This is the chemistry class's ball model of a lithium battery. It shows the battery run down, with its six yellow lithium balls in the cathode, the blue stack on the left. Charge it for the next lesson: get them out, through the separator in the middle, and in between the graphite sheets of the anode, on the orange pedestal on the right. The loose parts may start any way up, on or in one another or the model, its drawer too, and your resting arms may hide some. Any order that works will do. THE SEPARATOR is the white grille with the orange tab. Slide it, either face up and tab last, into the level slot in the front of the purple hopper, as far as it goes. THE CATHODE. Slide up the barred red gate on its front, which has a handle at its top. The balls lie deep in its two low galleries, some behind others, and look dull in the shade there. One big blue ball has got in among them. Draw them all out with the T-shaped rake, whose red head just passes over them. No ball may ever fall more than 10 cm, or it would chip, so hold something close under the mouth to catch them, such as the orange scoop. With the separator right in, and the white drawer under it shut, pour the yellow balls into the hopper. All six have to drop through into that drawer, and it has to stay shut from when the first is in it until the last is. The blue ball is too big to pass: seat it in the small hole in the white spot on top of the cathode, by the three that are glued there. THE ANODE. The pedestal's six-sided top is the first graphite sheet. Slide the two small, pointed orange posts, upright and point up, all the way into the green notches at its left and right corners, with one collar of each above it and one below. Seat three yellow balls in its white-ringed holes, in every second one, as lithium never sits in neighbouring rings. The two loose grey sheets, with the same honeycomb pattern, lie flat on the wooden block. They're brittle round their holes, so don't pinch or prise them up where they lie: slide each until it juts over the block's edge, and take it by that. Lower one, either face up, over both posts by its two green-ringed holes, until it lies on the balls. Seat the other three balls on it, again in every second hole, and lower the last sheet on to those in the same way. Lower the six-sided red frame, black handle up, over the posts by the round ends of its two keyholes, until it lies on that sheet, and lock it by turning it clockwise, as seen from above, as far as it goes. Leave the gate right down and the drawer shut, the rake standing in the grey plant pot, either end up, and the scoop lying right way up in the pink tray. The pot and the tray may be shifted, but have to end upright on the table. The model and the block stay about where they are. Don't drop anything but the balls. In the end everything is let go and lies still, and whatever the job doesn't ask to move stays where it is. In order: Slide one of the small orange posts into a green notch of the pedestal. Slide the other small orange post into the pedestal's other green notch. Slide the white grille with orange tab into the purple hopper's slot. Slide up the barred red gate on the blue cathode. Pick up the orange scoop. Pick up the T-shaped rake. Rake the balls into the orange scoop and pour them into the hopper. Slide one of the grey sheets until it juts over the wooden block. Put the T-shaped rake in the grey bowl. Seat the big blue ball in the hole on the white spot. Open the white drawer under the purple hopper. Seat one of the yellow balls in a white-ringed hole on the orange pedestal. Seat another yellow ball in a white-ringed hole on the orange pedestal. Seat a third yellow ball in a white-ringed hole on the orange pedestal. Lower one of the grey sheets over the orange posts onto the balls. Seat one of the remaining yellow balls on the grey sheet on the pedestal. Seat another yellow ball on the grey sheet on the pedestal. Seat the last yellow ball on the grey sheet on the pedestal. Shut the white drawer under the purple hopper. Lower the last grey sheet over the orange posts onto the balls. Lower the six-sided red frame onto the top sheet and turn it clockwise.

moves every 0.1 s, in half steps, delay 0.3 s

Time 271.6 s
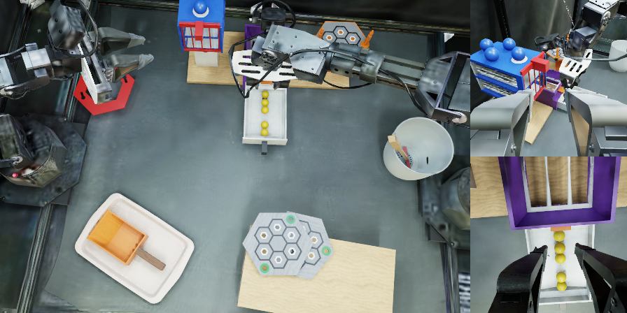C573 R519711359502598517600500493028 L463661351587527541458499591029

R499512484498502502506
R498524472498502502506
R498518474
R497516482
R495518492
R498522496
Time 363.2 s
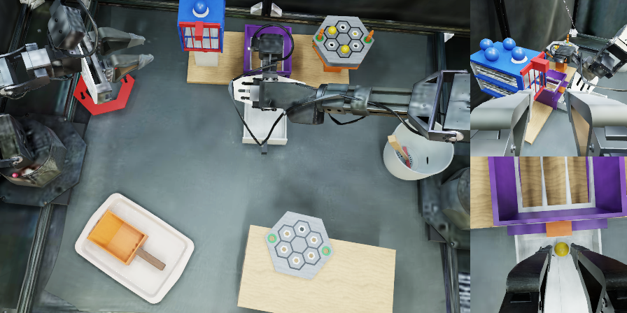C573 R521718359507589546600496493017 L463661351587527541458499591029

R558374543489486509500
R568378545489486509500
R572384542491484511500
R574388540493484513500
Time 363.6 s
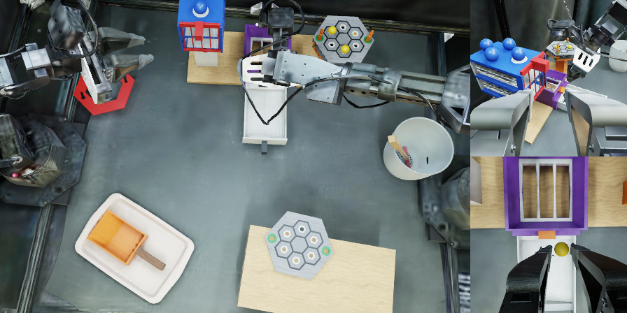C573 R527699364502591541600498501017 L463661351587527541458499591029

R576422540493488509500
R573450538490492505500
R571470536490492501500
R546482524494496500500
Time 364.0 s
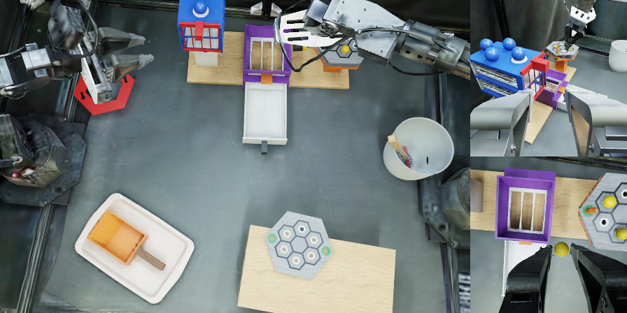C573 R540682372494593536599503510017 L463661351587527541458499591029

R544498522492496499500
R550514526488492495500
R563520535484494495500
R551516530488498497500
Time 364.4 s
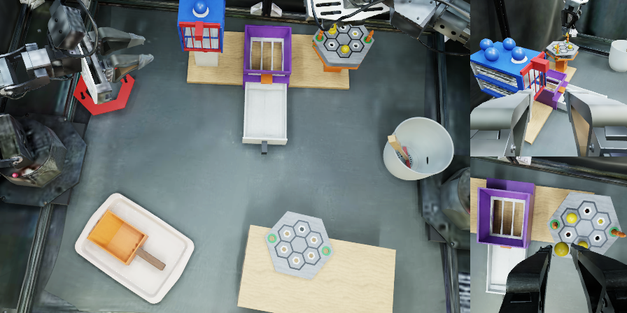C573 R549679377494595531599502513017 L463661351587527541458499591029

R540526523488498497500
R534530517488494499500
R534532517488494499500
R532528521490498499500
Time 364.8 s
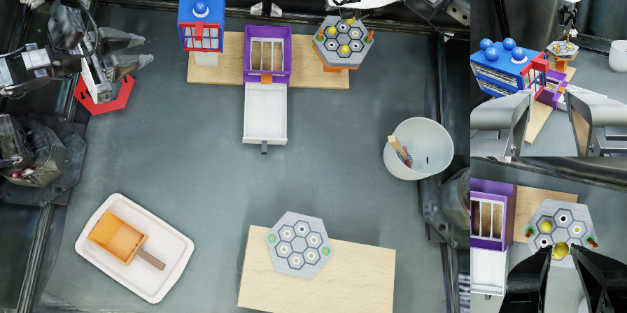C573 R560682383496597524599500516017 L463661351587527541458499591029

R521522514492498499500
R509522507
R502522502
R498524502
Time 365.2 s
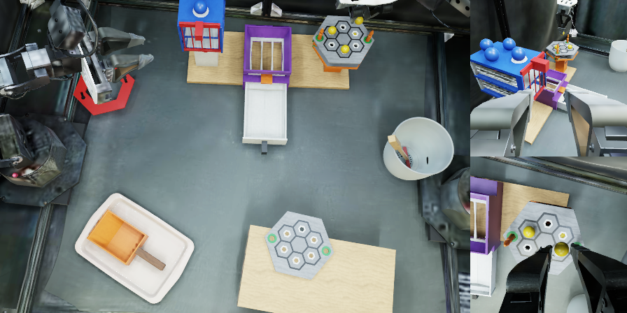C573 R565686385497598518598500517017 L463661351587527541458499591029

R496522502
R498522502
R498522502
R498520504
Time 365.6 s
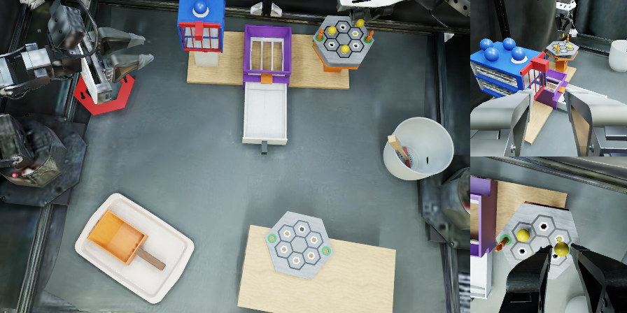C573 R566689386497599517598500518017 L463661351587527541458499591029

R498512502
R498510502
R498506502
R498504502
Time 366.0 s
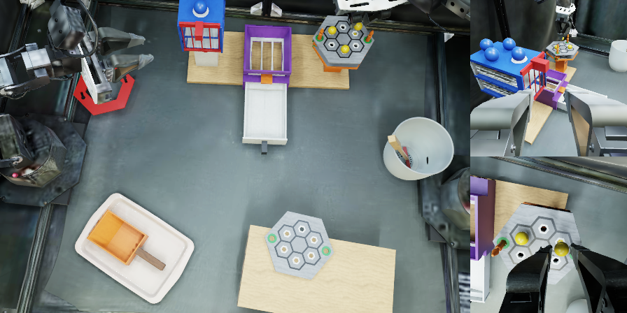C573 R566692386497599517598500518017 L463661351587527541458499591029

R498504502
R496504502
hold
hold
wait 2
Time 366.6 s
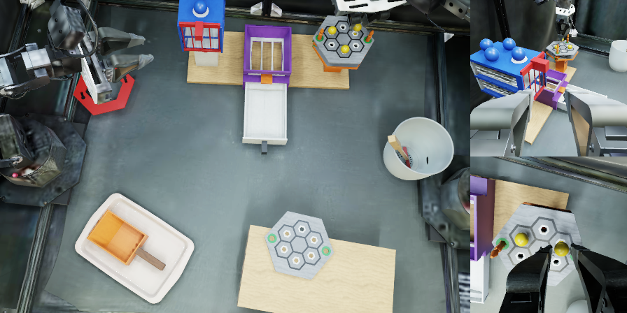C573 R566693386497599516598500518017 L463661351587527541458499591029

hold
R500504498
R500510498
R504516496
R501516494
R503516494
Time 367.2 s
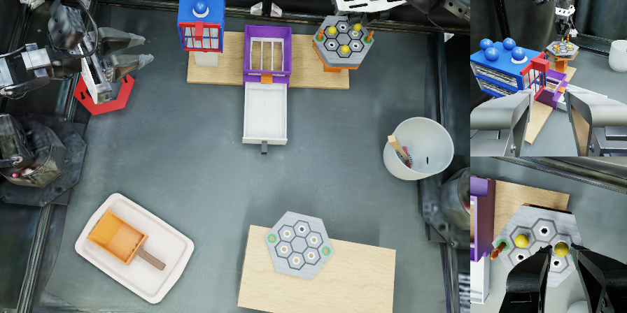C573 R566693386497599517598500518017 L463661351587527541458499591029

R501510494
R502506496
R502506496
R502506496
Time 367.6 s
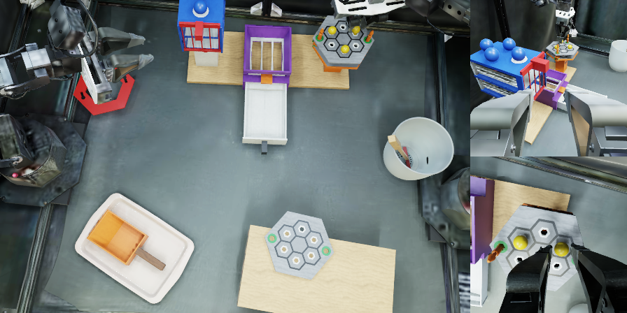C573 R566695386496598517598500519017 L463661351587527541458499591029

R502504496
R501502494
R502504496
hold
R500500500500500500514
R500500498500500500511
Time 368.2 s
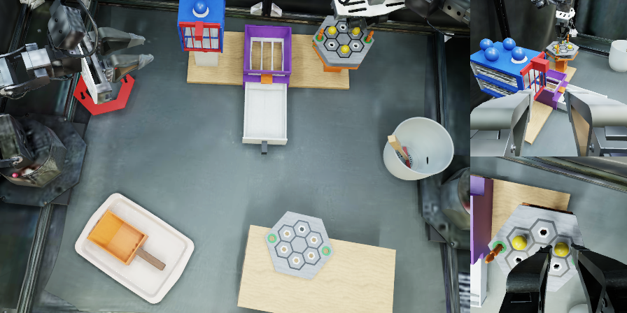C573 R566695385497599517598500519017 L463661351587527541458499591029

R500500500500500500506
hold
hold
hold
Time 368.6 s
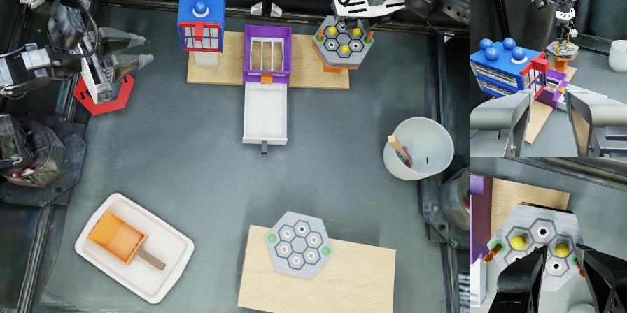C573 R566696385497599516598500519028 L463661351587527541458499591029

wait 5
R498478500
R500458500
R496434494
R489418489
R473442466506504498494
R457472445508506495494
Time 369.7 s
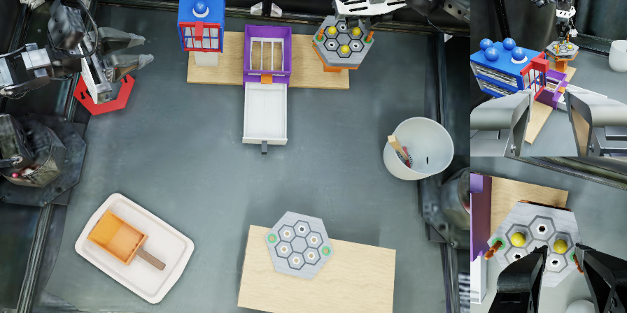C573 R567692385498599515598499518028 L463661351587527541458499591029

R444494432507504493500
R450506428507502493494
R456510427507502493494
R456512429509502493500
